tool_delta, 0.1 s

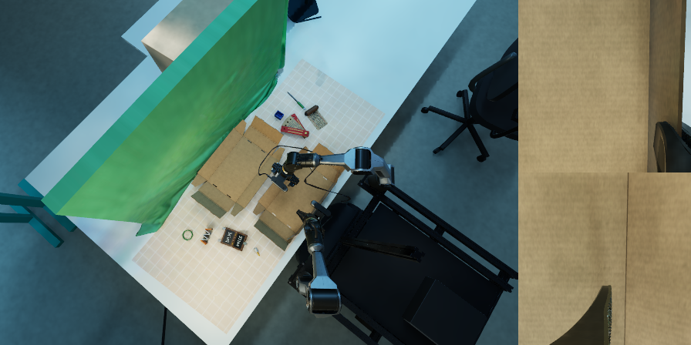R 119 1182 218, -11 98 -16, -78 2 62, 79. L 242 1161 28, 15 97 21, 78 1 -62, 2. Camera 1218, 0 98 21, 100 0 0

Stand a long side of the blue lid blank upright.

R497498515501499500498 L499501501498498498498
